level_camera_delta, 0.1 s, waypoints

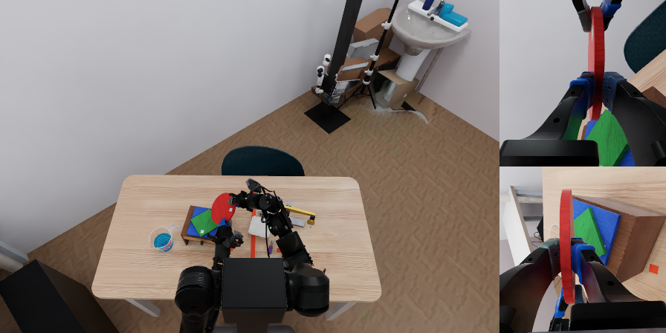R -76 1028 547, -76 59 28, 63 77 8, 8. L -104 1056 477, -1 -8 100, 62 78 7, 8. Camera 1279, -1 82 57, 100 1 0

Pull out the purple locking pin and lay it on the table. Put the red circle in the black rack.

R500500500501500500492 L500499499500500501516
